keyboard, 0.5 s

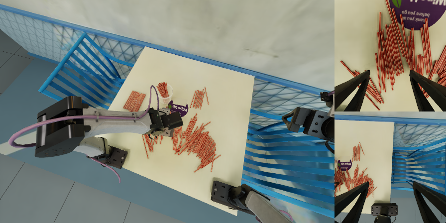R 421 381 118, 14 89 44, 96 -1 -29, 90. L -29 653 172, 6 97 23, 98 -1 -21, 79. Camera 699, 0 93 38, 100 0 0

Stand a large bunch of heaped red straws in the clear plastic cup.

L> f15
